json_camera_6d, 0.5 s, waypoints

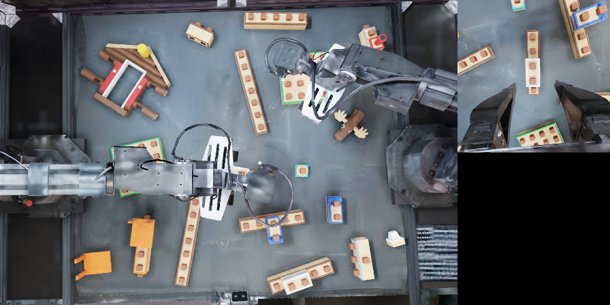R 191 -122 731, -3 6 100, -46 89 -7, 65. L 6 48 705, 36 6 93, -13 99 -2, 56. Camera 856, -1 -7 -100
{"right": {"position": [0.191, -0.122, 0.731], "rotation": [0.890, 0.457, -0.002, -0.456, 0.888, -0.067], "gripper": 0.065}, "left": {"position": [0.006, 0.048, 0.705], "rotation": [0.924, 0.111, -0.366, -0.126, 0.992, -0.018], "gripper": 0.056}}

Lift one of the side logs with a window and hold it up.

{"right": {"position": [0.205, -0.126, 0.726], "rotation": [0.877, 0.479, -0.040, -0.481, 0.875, -0.056], "gripper": 0.065}, "left": {"position": [0.017, 0.052, 0.743], "rotation": [0.980, 0.197, -0.022, -0.198, 0.978, -0.069], "gripper": 0.055}}
